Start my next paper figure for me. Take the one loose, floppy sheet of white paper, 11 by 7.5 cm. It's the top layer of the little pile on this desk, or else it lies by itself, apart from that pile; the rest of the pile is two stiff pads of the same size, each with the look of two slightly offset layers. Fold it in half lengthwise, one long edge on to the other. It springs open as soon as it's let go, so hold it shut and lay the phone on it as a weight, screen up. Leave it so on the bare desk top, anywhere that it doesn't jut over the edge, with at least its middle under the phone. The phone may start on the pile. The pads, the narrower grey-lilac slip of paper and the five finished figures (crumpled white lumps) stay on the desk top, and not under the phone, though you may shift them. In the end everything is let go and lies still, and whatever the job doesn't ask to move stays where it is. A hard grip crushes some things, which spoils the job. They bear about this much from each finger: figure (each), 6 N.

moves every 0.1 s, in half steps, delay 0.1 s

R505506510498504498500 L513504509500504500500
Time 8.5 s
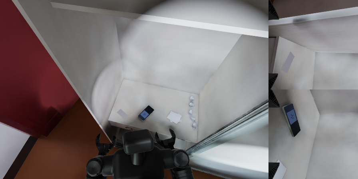C558 R553802343480530593598497521108e576746207 L441801337506527596600500493108e436749198

R510510517496510498500 L526508515498508500500
R515512531494516499500e526532521 L547512527498514500500e434532525
R518516540492520497500e537546530 L560514536498516502500e419542536
R508510537494516499500 L558514534498518502500
R510506539494516501493 L556512533498516500500
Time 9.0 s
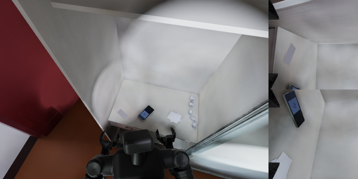C558 R558807350495537593600495507108e579754211 L451804343517530594598501482108e427757204

R516512541490520499493e516560541 L560514536498518500500
R519506544492522499494e523568552 L564514540498518500500e469556549
R503498530496508498500 L537506524500510502500e475534535
R505500530496510500500 L539506524500512500500
R518510534490518499500e503558552 L551518531498516500500
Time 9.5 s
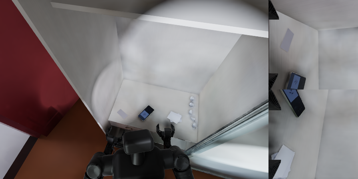C558 R563811357510546588599493492101e579767220 L464808350528533590595501470108e422768213

R519504544492520501500e503570568 L560516540498518502500
R507494533498508500500 L537508524498510502500
R511500531496512500494 L539504524500510500500
R522510534490518501494e487554566 L553514531498516500500
R523504546492520503495e486560582 L560516538498518502500
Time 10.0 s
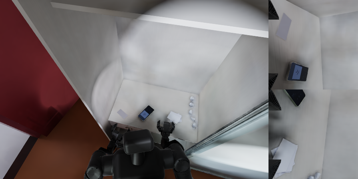C558 R567814364522554581597493478098e576780233 L477813358539535585591501458108e421778224

R517498532498512498500 L535506525500510502500
R513502531496512500500 L537506524500510500495
R519514532490518503500e479538570 L553516531496516500495
R525508544492522505500e480540584 L562516540498518500500
R517502530496512500500 L537504526500510500500
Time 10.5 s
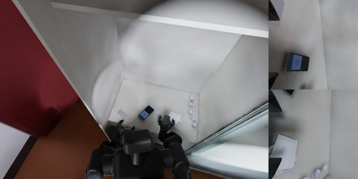C558 R572817372534560573593492464095e572790249 L489816365549538578584501446104e422786237

R513506529496512504500 L537508524498510502500
R519518532493518507500e486520562 L551514531498516502500
R522518540493522509500e491518573 L560514540498518500500
R517508528496512504500 L537508526500510500500
R510508523499510506500 L532504521500508500500
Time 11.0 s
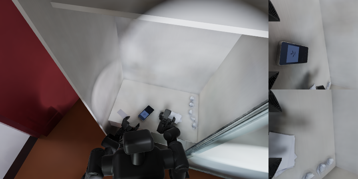C558 R576820380540565565588494452095e569794263 L500819372557539572578501438103e424792251

R512516521497512506500 L536512520498510502500
R510514521497512506500e520502534 L535508525498510502500
R510510517499510506500e537498528 L530506519498508500500
R510510517498506502500 L524504516500506500500e494502537
R503508512498504502500 L517504510e489500529
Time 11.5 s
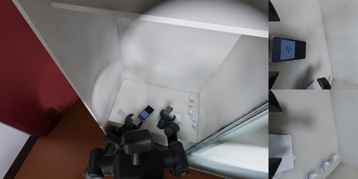C558 R579823384543568559583497444095e571795269 L508822376562541567573500432103e426794260

R501506508498504504500e524496514 L511504509500504502500
R503506506498504504500e531494511 L515504507
R505506508500504502500 L513504509500504500500
R503508508 L515502509500506500500
R503508508498504502500e515496511 L513502509
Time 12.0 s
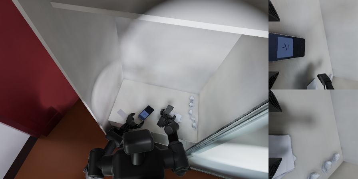C558 R580825386542570558581499441095e574794272 L510823378564542564571500429103e425794265

R501504506e521496512 L511500507
R500500504 L506500501e493498513
Le491498511
hold
hold
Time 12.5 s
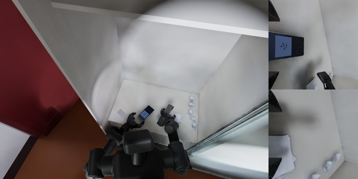C558 R580825386543570557580499440095e576794274 L512823378564542564570500429103e425794267

hold
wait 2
R498502498500500500490 L502504504
R498502496500500500490 L507508505
R495502490500500500473 L513514513
R493502489500502500477 L518520516
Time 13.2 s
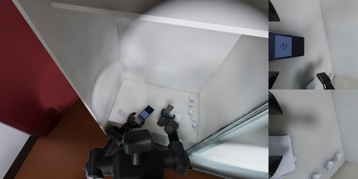C558 R579825386543571556580499440082e576794273 L513825380564542564570500429103e425794269

R491504487500502500464e513496489 L520524520
R491506487502500500474e519494488 L522526520
R493512489500498500472 L520522518e505500530
R493516491500500500483 L516520514e499498528
R497510494500500500490 L507512509
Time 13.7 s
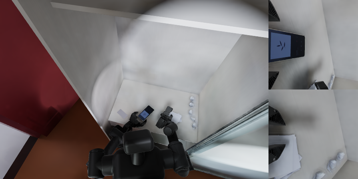C558 R578827383543570556579500439037e578793271 L518831384564542564570500429103e428795273

R496514496500500500493 L507510505
R498516500500500500495 L509508507
R498518498e514496499 L507508505
R498512498e516496500 L504504504e491496515
R500510498 L507506505e490496517
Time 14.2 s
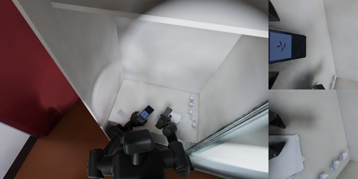C558 R577831382543570556579500439030e579793270 L519833385564542564571500429103e429795276

R500510498 L505510508
R500506500 L504508504
R500502500500500500487 L504504502
R500500500500500500487 L504502504
R500500500500500500474 L504500502498500500460e493496511
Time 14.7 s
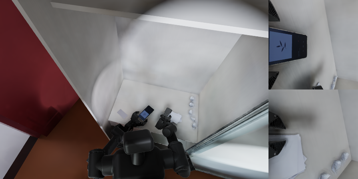C558 R577832382543571556579499439020e579793269 L520835386564542564570500429103e428794278

R500500500500500500480 L504498500498500500460e493496511
R500500500500500500490 L500498502502500500460
R500500500500500500493 L500500500502500500460
R500500500500500500493 L500500500500500500460
R500500500500500500493 L500500498498500500460
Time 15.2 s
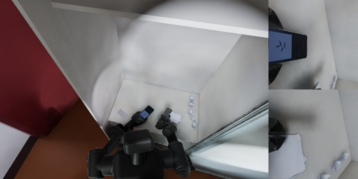C558 R577832382543571556579499439009e579793269 L520835387564542564570500429078e427794279

L500500500500500500460
hold
hold
hold
hold
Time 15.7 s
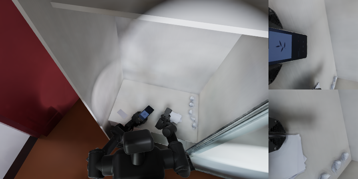C558 R577832382543571556579499439009e579793270 L520835387564542564570500429078e427794279

R498494502 L498494500
R498488502 L498486498
R487480513 L485466495500498498490
R478478522 L475450492500496498490
R465486534 L453456489502490498490
R458496540 L442464480502488498490
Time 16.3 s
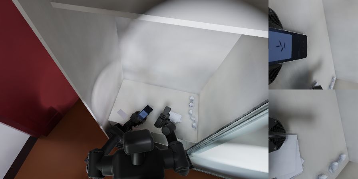C558 R574829386544571556579499439009e577794274 L515827385562542566573500431078e423793275

R465498534 L452482481500490498490
R465498534 L450488483500488498490
R462500538e486500544 L437494478500486498490
R463498534e492498539 L446498481500490500490
R462498538 L463494488500492500490
